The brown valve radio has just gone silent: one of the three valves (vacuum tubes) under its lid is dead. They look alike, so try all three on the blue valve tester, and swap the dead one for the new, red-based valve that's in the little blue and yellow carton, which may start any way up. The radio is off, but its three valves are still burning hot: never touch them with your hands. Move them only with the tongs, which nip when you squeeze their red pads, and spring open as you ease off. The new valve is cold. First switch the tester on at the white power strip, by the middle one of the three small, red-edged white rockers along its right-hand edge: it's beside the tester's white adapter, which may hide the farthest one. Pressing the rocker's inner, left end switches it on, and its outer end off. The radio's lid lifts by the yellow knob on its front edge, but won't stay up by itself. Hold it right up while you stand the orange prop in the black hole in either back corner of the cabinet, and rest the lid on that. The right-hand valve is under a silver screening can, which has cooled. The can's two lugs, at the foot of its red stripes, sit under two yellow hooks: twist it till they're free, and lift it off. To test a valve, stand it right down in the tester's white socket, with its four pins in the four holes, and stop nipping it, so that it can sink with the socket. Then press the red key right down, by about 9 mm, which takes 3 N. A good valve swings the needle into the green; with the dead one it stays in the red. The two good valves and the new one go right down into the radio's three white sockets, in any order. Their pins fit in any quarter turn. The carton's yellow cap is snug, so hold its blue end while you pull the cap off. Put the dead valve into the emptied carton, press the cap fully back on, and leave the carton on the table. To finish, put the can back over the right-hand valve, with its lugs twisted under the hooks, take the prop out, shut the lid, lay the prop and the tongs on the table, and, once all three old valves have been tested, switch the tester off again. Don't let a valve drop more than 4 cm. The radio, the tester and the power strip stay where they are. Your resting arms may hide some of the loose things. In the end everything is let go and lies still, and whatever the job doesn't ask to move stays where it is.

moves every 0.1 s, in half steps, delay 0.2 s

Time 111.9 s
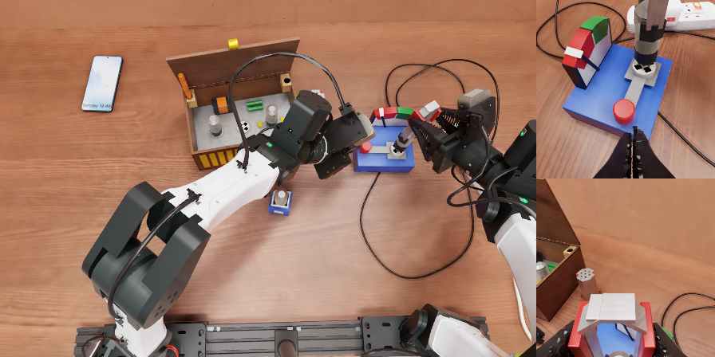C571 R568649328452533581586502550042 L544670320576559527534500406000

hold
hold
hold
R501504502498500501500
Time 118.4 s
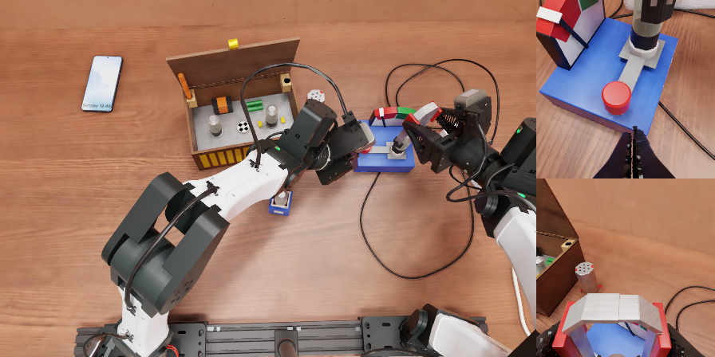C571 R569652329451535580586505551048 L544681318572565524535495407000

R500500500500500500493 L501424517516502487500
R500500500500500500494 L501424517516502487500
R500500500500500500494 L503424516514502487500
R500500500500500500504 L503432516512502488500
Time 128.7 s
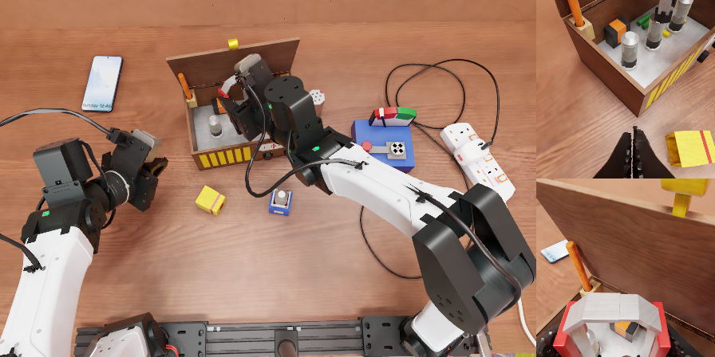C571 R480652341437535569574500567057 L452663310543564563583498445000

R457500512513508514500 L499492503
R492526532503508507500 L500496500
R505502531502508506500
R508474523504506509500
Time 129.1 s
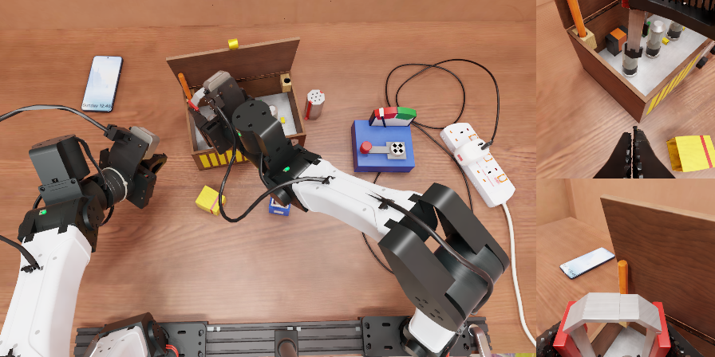C571 R469657338435529571574499568057 L452661311544563564583499444000

R503458516507504510500
R503454516507504510500
R503456516507504510500
R503456516507504510500
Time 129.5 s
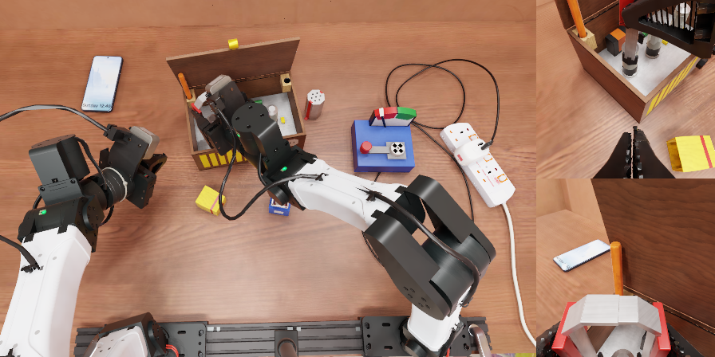C571 R470659340436529571574499567057 L452661311544563564583499444000

R502456514506504508500
R500460511505502507500
R499464507505502507500
R499474503
R501480502
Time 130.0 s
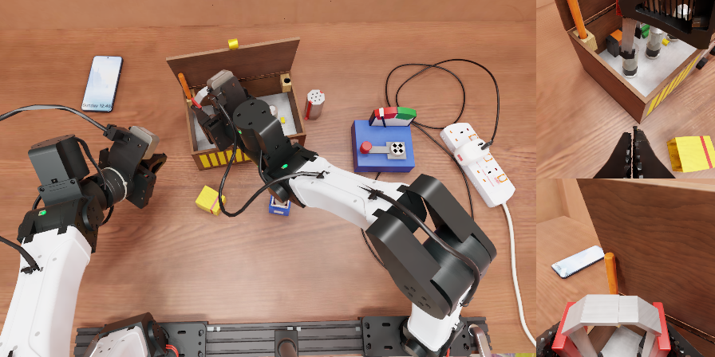C571 R470656341437527572575500566057 L452661311544563564583499444000

R500480500
R500482500
R500484500
R500486500
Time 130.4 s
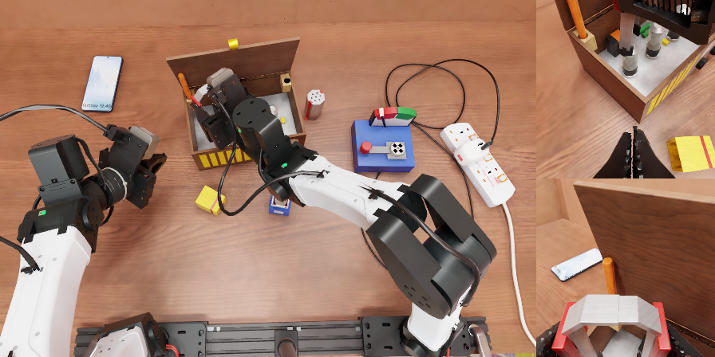C571 R470656342437527573576500565057 L452661311544563564583499444000

R500488500
R500494500
R500498500
hold
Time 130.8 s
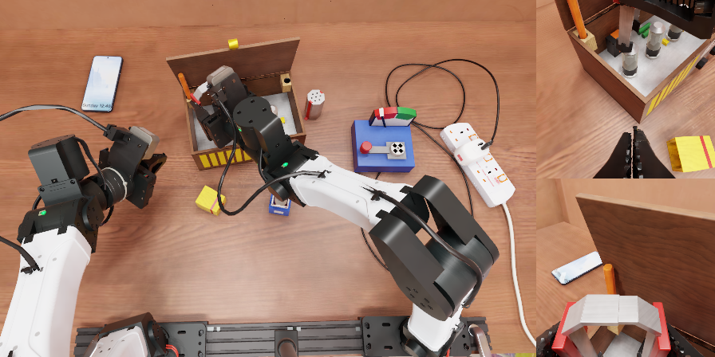C571 R470654342437525573576500565057 L452661311544563564583499444000

hold
R501514497498500496500
R501526497495500493500
R500538500493500494500
R498550501492500492500
R496562502492500492500
R496574502492500491500
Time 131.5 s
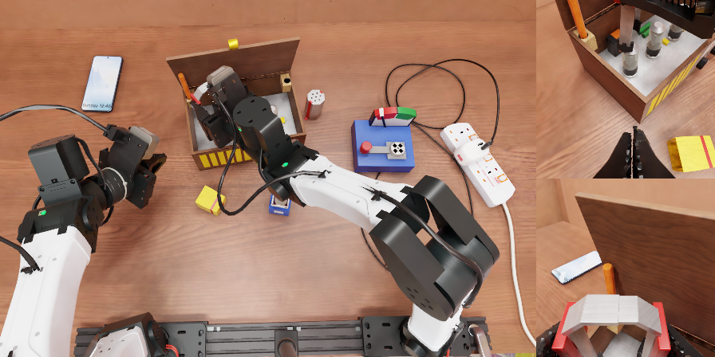C571 R470654342437526573576500565057 L452661311543563564583499444000

R496574502489498490500
R498574501489498490500
R497564499492498491500
R497560499492498491500
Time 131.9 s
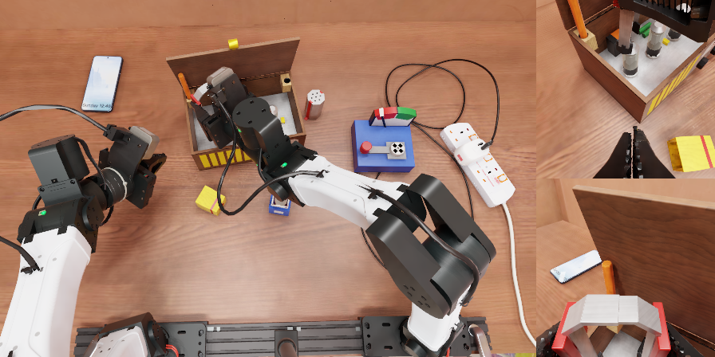C571 R470656342437526573576500565057 L452661311543563564583499444000

R497562499492498491500
R497560499492498491500
R497550499492498492500
R499528498496500495500
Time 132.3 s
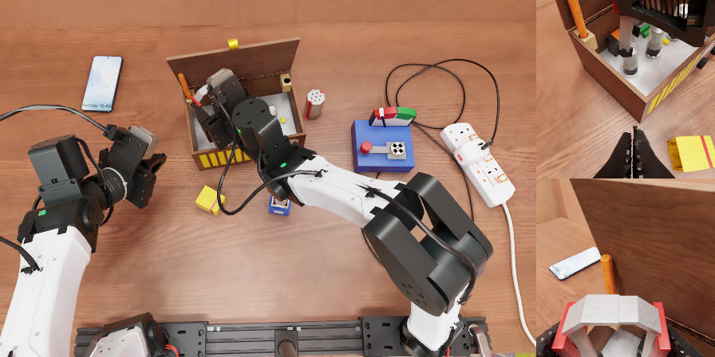C571 R470660342438529573576500565057 L452661311543563564583499445000

R499512498
R499506498
R499506498
R499506498
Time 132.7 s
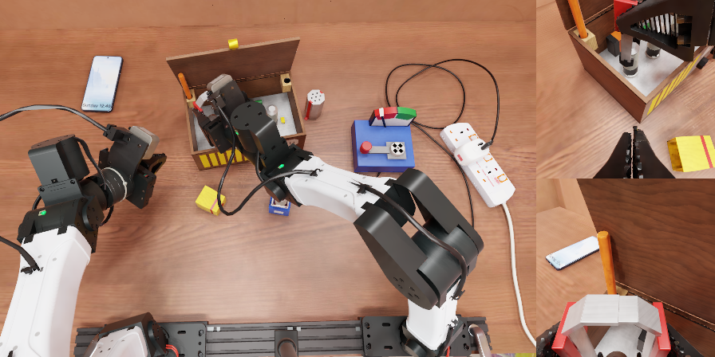C571 R470663342438531572576500565057 L452661311543563564583499445000

R499504498
R499504498
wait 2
R499500498500500500478
R499500498500500500478
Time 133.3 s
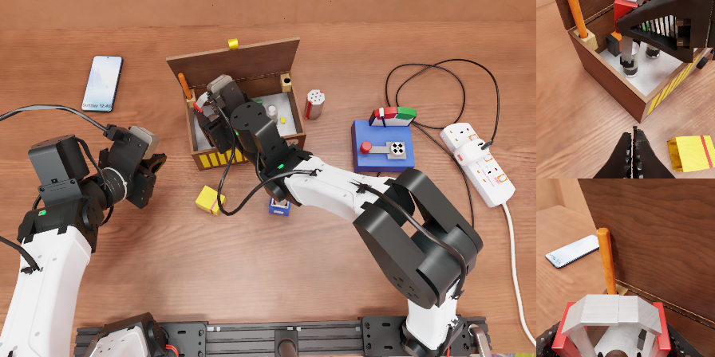C571 R470663342438531572576500565057 L452661311543563564583499445000

R499500498500500500489
R503498501500500500493
R503498501500500500493
R503498501500500500493
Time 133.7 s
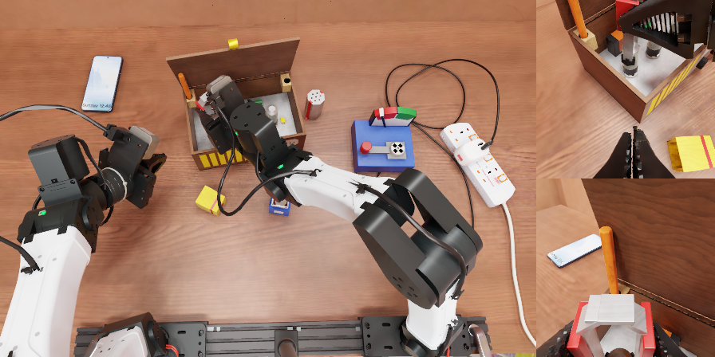C571 R469664342438532571575500566043 L452661311543563564583499445000

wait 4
R502482499503500503490
R502464499506500504490
R506442498508500508504
R507420495511500510500
R508402494514500512500
R508388494517500514500
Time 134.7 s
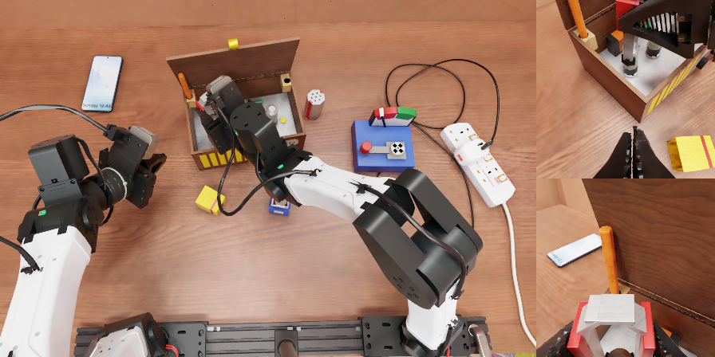C571 R470663342438532571575500566042 L452661311543563564583499445000

R504376479513502510500
R499372461507502506500
R520358465504504505500
R536338472508506508500
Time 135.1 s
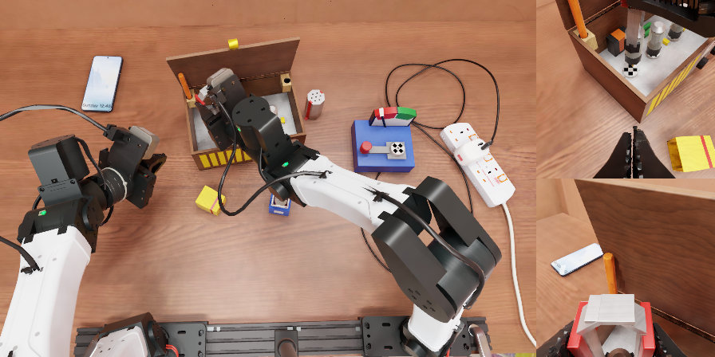C571 R472655340439533572576499565042 L452661311543563564583499445000

R577374471506504508500 L534520494496508500500
R608424467503502507500 L569542488492514501500
R640462470500504504500 L610542492494520501500
R645488472496504502500 L627534502496522500500
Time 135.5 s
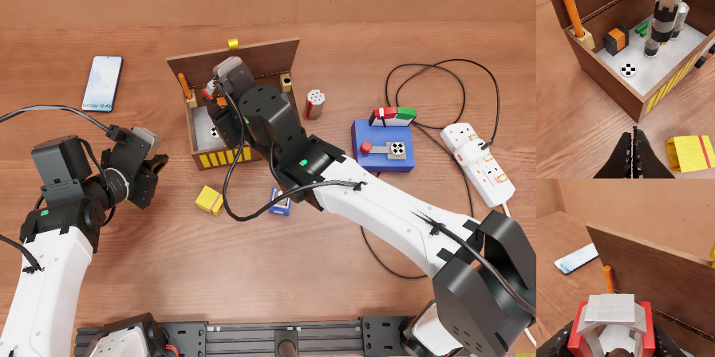C571 R482639335442533574578499562042 L457663310546564562581499441000

R637482469499500503500 L638508523501522497500
R634472468501498506500 L642496537503522497500
R632474467502498506500 L646496535503520497500
R629482466502496506500 L649494538506520498500
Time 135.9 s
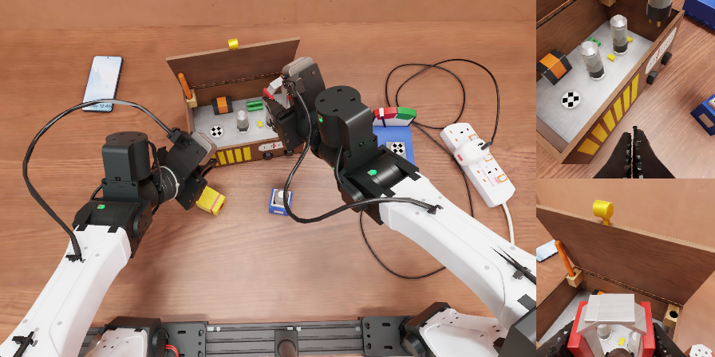C571 R510640334449538577583500556042 L481667310557563553568500427000

R626496463502494504500 L651502531501520497500
R624504464502494504500 L651508531501522497500
R617510463502492506500 L652506530503522497500
R614514461502490506500 L657506530504524498500
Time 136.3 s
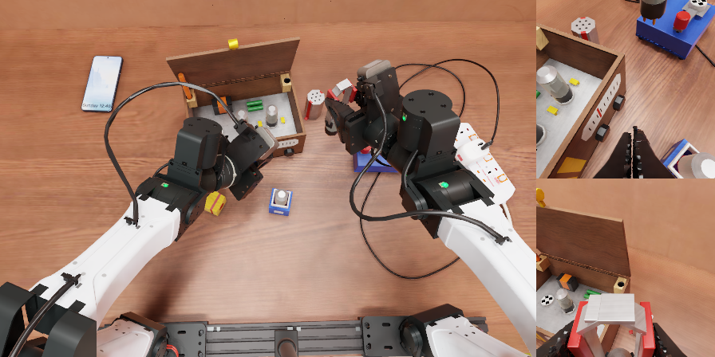C571 R537640332454538580587501549042 L507668314566561543555500416000

R609522464501488506500 L656506524503526497500
R602526464501488506500 L655506520502528495500
R572526469504484505500 L621504522502522495500
R545530474504482505500 L590502526502516495500
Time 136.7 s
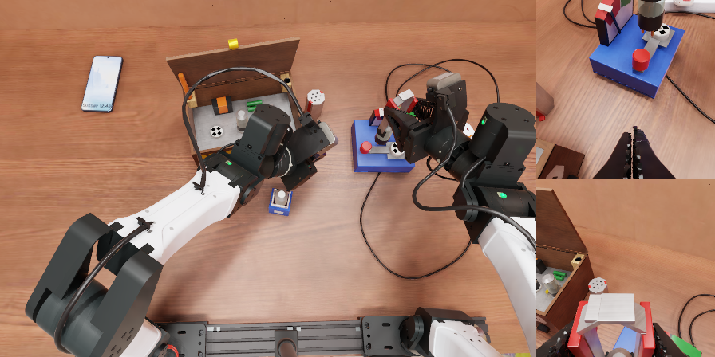C571 R562644329459539582590503543042 L533670317573560532541499409000

R512524486508482503500 L549500518501510497500
R497512497513484501500 L528498510501506497500
R486504497512486502500 L520498502499506498500
R486508493504490505500 L518498501501506497500
